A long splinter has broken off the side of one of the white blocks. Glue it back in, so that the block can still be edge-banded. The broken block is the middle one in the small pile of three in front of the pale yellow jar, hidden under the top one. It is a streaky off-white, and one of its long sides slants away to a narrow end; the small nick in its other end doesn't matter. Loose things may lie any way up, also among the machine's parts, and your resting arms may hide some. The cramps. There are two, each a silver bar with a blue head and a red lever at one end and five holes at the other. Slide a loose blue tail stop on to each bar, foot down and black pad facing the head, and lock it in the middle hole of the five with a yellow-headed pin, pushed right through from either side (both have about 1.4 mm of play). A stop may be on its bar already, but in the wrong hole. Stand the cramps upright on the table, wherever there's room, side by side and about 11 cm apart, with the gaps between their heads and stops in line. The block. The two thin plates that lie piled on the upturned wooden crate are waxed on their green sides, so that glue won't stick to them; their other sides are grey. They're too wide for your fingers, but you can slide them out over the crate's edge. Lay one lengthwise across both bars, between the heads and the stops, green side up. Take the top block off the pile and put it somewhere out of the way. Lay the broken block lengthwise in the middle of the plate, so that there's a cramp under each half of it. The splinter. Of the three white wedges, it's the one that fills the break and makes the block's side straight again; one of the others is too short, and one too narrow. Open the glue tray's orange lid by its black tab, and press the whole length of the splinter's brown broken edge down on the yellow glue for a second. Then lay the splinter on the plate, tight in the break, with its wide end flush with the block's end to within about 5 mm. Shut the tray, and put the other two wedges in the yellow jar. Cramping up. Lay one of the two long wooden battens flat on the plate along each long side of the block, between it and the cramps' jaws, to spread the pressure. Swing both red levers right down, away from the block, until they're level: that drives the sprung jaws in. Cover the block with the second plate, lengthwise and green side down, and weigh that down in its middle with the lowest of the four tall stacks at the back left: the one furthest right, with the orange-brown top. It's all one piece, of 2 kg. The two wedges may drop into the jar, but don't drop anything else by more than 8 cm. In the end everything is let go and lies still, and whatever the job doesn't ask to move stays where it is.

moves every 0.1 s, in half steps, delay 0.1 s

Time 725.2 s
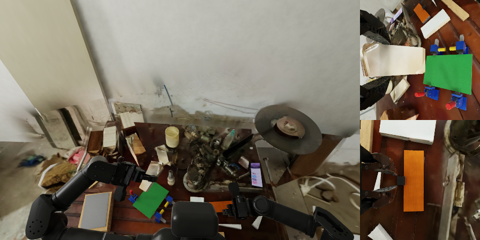C547 R571793335498598520600501506025e638700281 L462743366545582535419520556070e378695296

L480510456503510508490e493504467
L491504484e498500489
L500502496
hold
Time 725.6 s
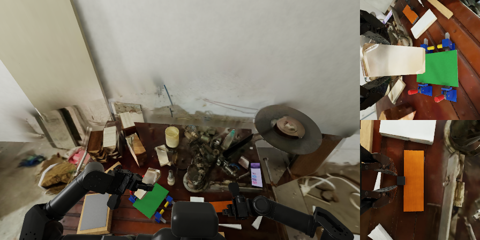C547 R571793335498598520600501506025e638700281 L459744359543584534422515561070e377696290

hold
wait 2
L497554507491502512490e506500530
L487672518480504535490e521508591
L484764498471512553490e540530631
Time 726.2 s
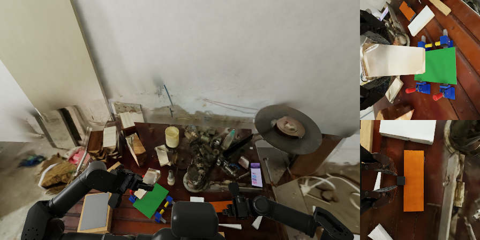C547 R571793335498598520600501506025e638700281 L457752362536587533421510560070e378697294

L491736460470516544490e540540609
L500620460482510519490e522526549
L499532485494502504490
hold
